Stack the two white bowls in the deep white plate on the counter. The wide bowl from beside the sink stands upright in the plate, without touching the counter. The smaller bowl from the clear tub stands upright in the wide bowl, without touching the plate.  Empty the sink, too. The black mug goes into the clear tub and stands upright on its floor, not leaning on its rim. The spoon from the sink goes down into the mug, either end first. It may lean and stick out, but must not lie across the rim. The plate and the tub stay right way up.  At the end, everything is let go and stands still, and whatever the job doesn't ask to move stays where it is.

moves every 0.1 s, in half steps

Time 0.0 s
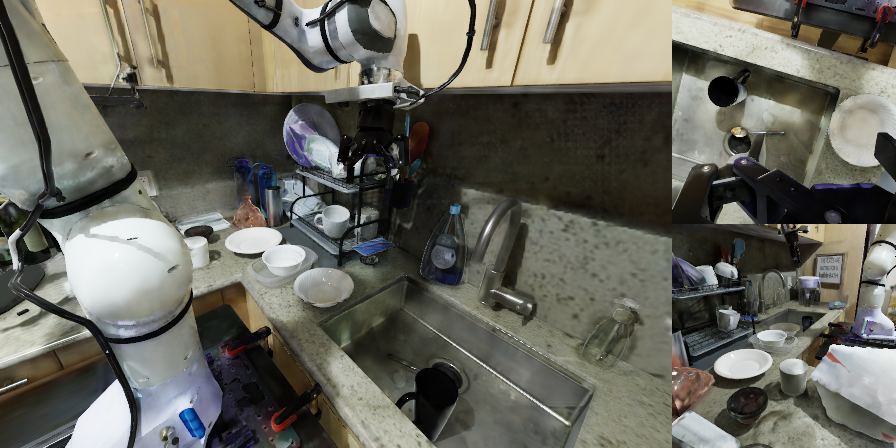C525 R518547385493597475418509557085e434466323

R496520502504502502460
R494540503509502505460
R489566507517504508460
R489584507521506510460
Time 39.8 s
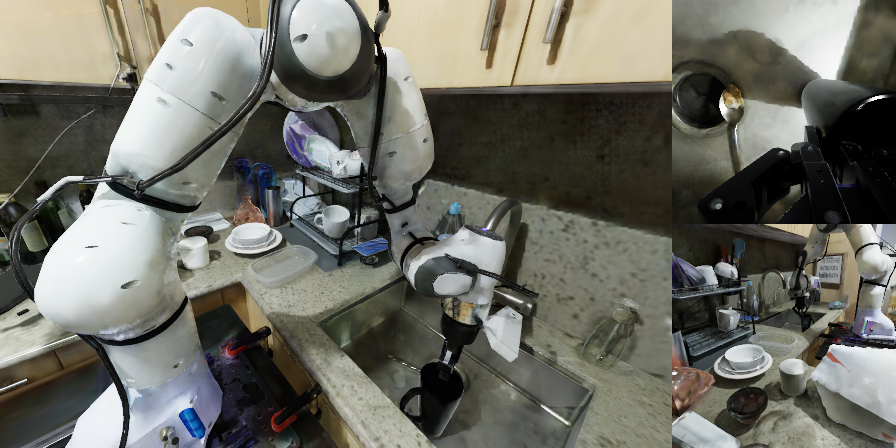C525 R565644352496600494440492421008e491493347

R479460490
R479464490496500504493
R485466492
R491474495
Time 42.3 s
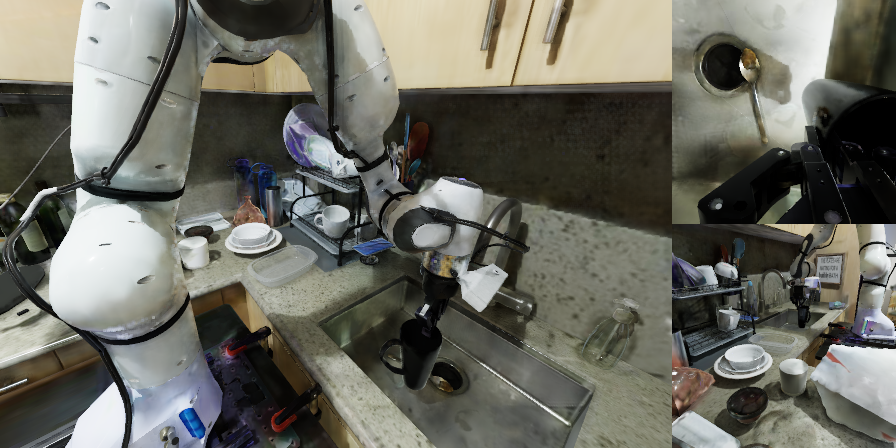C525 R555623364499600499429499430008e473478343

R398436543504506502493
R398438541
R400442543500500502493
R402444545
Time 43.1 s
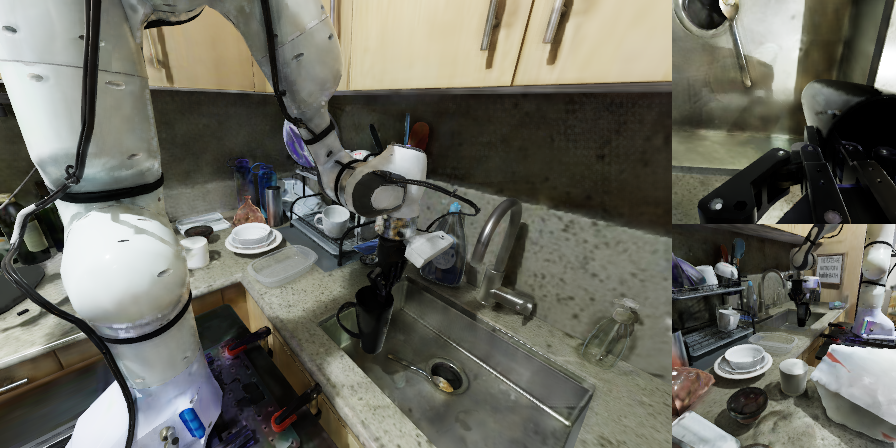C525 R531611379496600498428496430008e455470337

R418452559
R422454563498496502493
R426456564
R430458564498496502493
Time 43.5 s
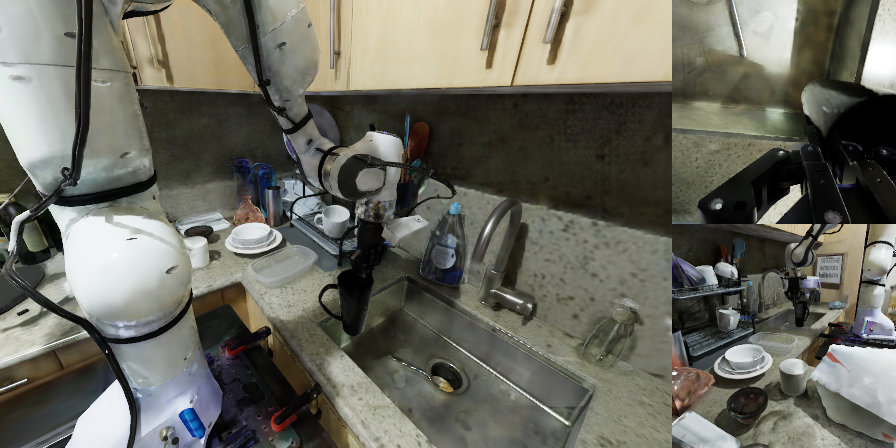C525 R520607389495600496430494429008e449468336

R433458565498494500493
R437458567
R439456571498496500493
R442456575498496500493
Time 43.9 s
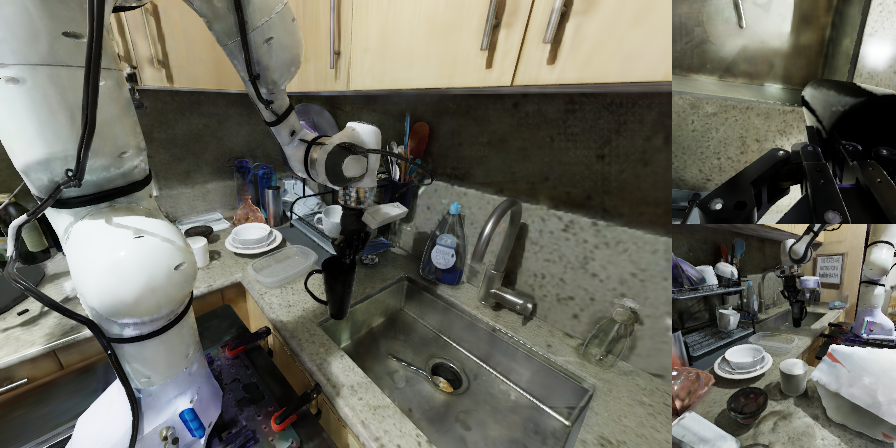C525 R511603399495600495432492427008e446468336

R444456574
R444458576498496500493
R442458575500496502493
R440458575500496502493
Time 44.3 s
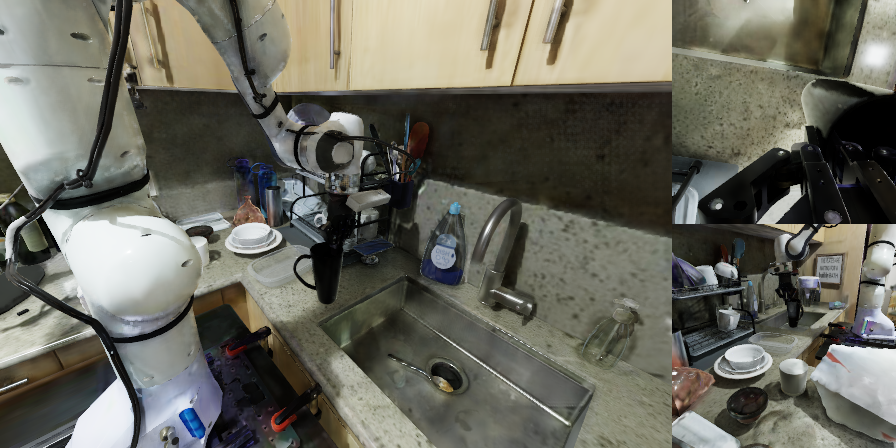C525 R502599410495600493433492426008e444468337

R437460573500496502493
R433462573
R429464574500496502493
R427466574
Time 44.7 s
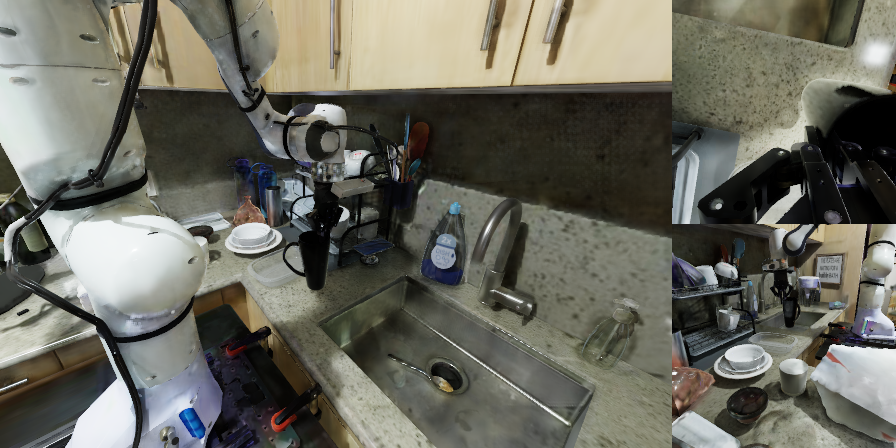C525 R493595420496600493435492425008e442468338

R427470574502496504493
R425472574
R426476576502498504493
R424480578
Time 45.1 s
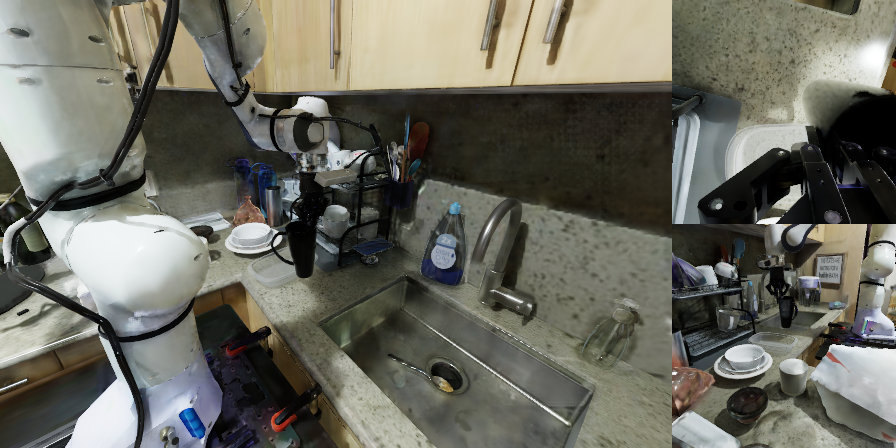C525 R483591429498600493436494423008e441468339

R426486582501498506493
R426488584499496506493
R431494590499496506493
R435496593499496506493
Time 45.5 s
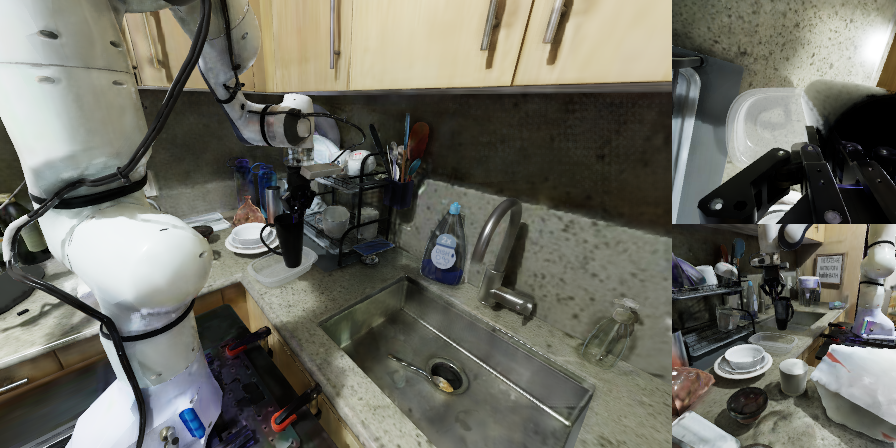C525 R473590440498600494438494422008e441469344

R442506595499496506493
R448514596499496506493
R464538576497496506493
R476556555497498506493
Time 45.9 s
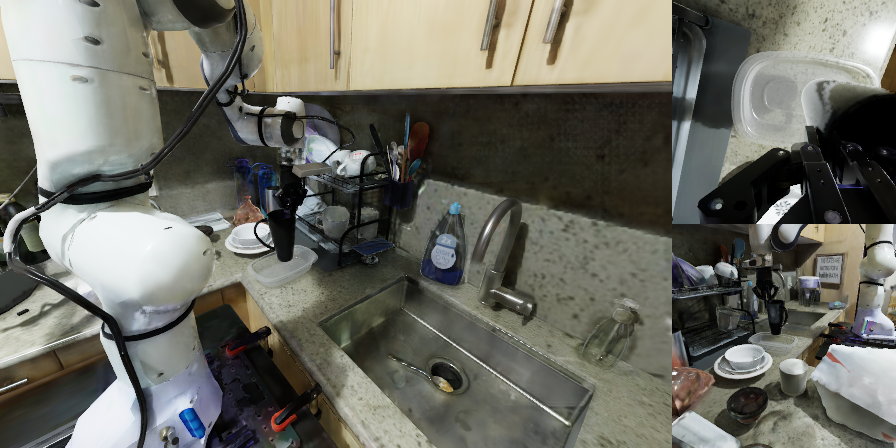C525 R466593451496600493439492421008e444472352

R488552535497498506493
R493550527
R495544527
R497538524
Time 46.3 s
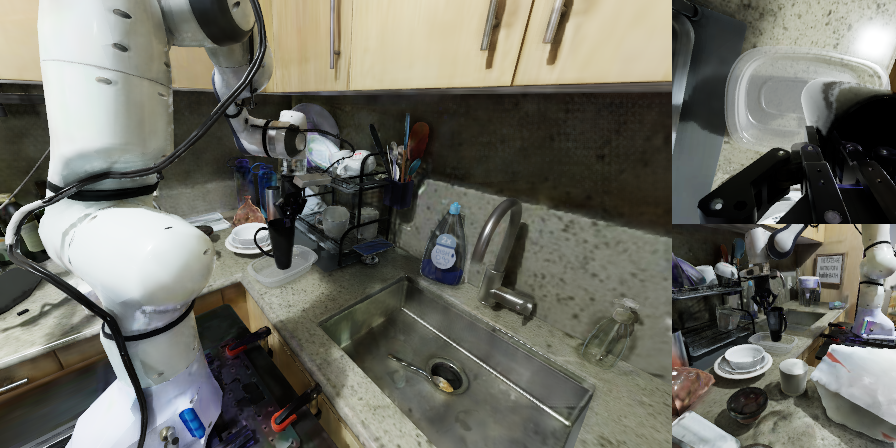C525 R466601452494599490440489421008e447475358

R496526523
R496522521
R496518521
R496518519
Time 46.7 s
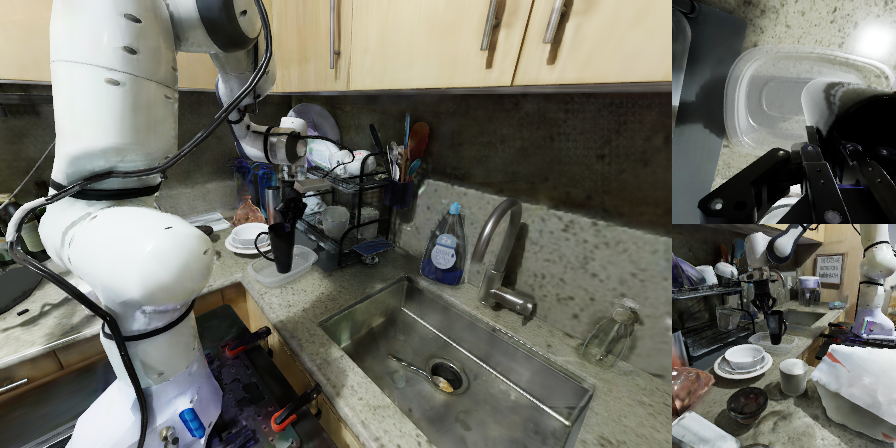C525 R466605452494599490440488421008e448476360

R496520519
R496516519
R496516517
R496516517
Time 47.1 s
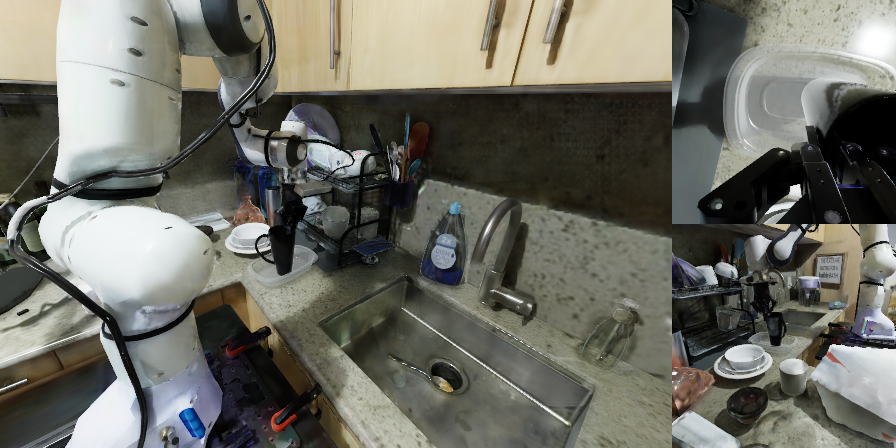C525 R466607453494599490440488421008e449477361

R496512517504500500521
R496508515504500500521
R496504517506500499519
R496504515506500501511
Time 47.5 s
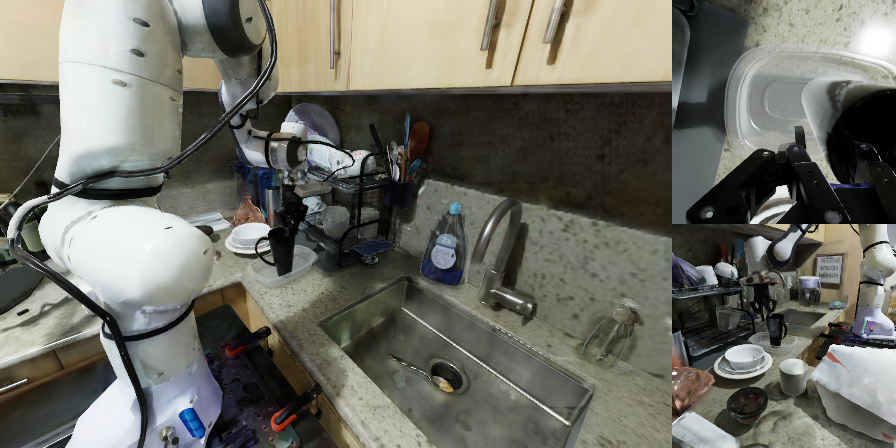C525 R466608453494599490440489421027e449477362

R493504513
R493506511
R493506509
R492506505
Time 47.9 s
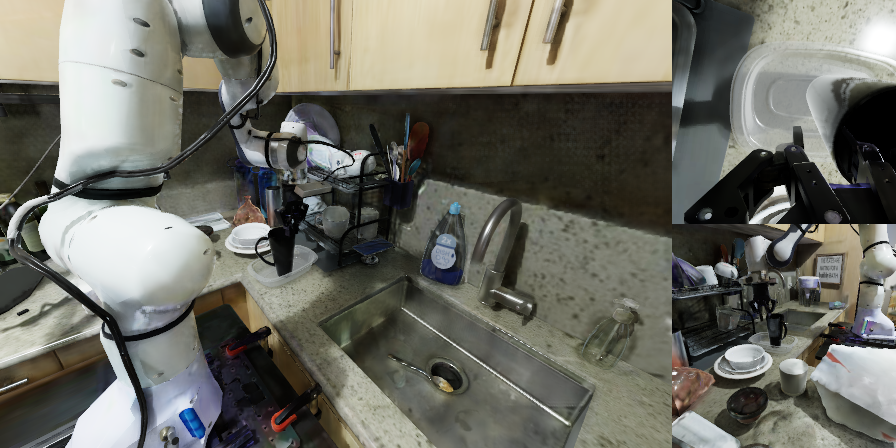C525 R466608454495600492440490421028e449477362

R492508503
R492506501
R494506501
R496502500
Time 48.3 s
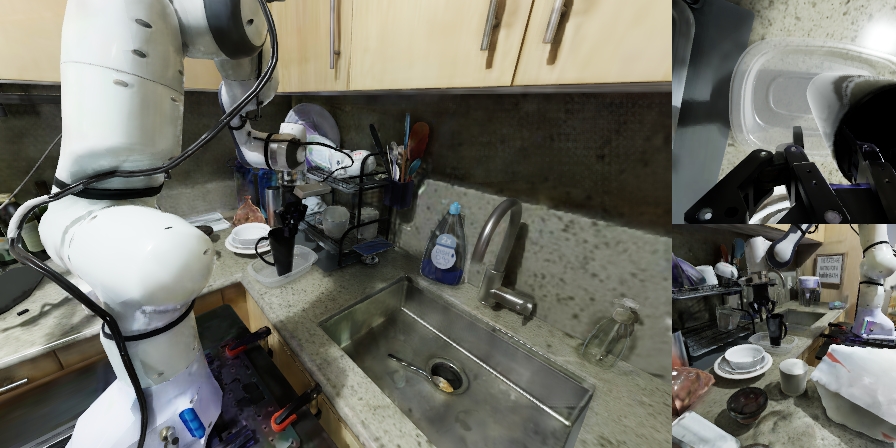C525 R465609455494600492440491421028e449477362

hold
hold
hold
hold
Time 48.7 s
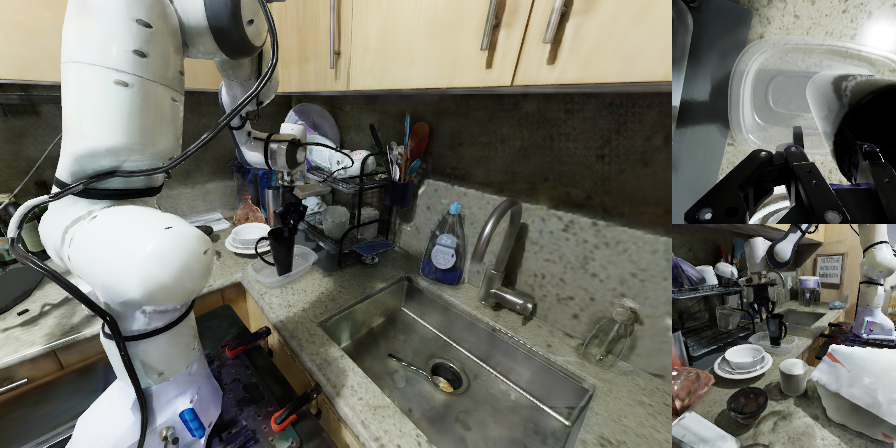C525 R465609455494600492439490421028e449477362

hold
R502478500
R504456502
R508430501500500498534
R512406497500500496534
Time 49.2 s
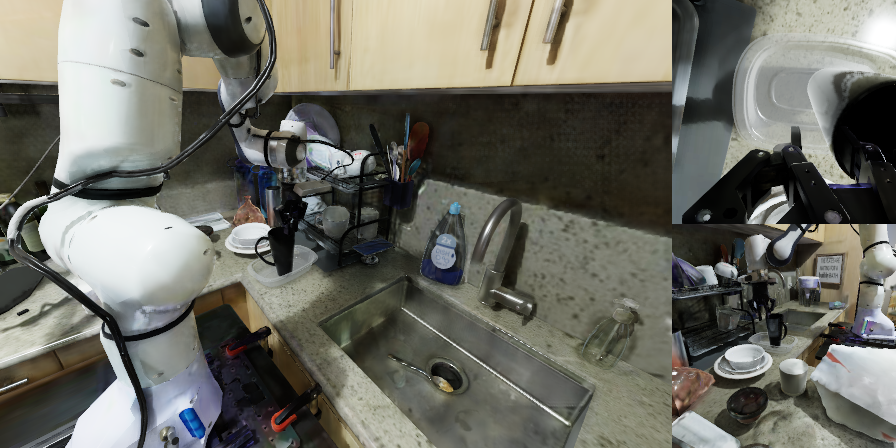C525 R465605456494600494439492421035e449476361

R527410471497500494531
R542424445497502492522
R554454422495502492515
R563480407495502492506
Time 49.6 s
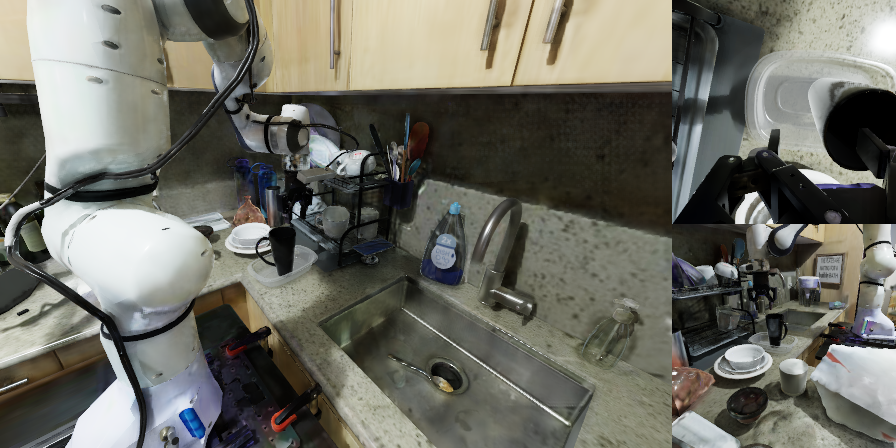C525 R471596452497600495438494422063e447473355

R566500402493500495500
R569512408495498494500
R570522418497498494500
R571528426497498494500
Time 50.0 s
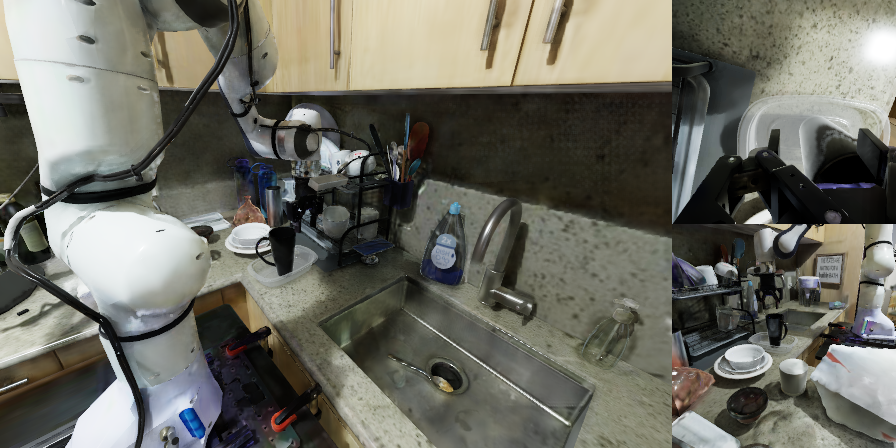C525 R480599441497600493437493423062e447471350

R571534432497498492500
R574536438497496492500
R574540442497496492500
R575546446497496492500
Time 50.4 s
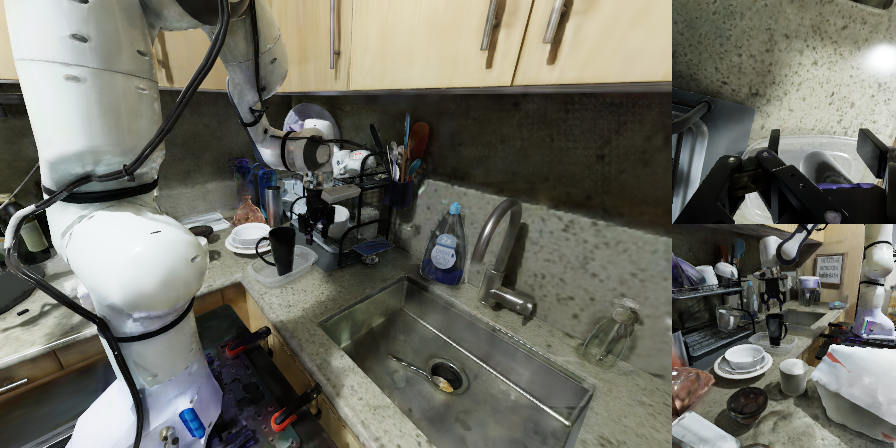C525 R490605433499600493437494423062e449472350

R577550448497496492500
R575554450495496492500
R575556450495496494500
R575556452495496494500
